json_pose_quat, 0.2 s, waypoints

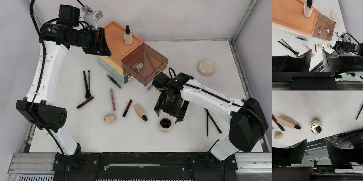R 178 -111 123, 9 -4 -99, -41 -91 -1, 75. L 374 153 339, 46 -58 -67, -45 -80 38, 39. Camera -173 7 949, 51 3 -86, 0 -100 -3
{"right": {"position": [0.178, -0.111, 0.123], "rotation": [0.008, 0.977, -0.209, 0.050], "gripper": 0.075}, "left": {"position": [0.374, 0.153, 0.339], "rotation": [0.267, 0.899, -0.162, 0.306], "gripper": 0.039}}

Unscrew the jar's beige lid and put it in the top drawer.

{"right": {"position": [0.175, -0.112, 0.114], "rotation": [0.010, 0.972, -0.231, 0.043], "gripper": 0.076}, "left": {"rotation": [0.268, 0.899, -0.162, 0.306], "gripper": 0.040}}
